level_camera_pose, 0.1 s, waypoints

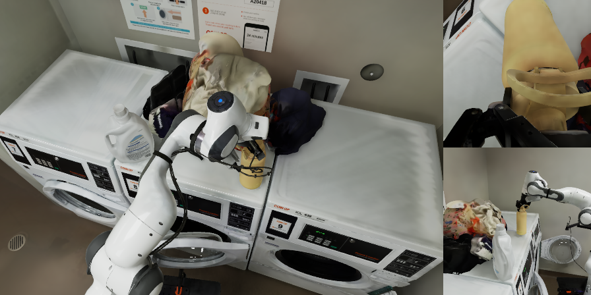R 111 819 558, 33 92 20, -53 1 85, 69. Camera 1077, 0 82 57, 100 0 0
R528705389533592520447501585069

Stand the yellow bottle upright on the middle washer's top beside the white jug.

R512705393531592524438500579029
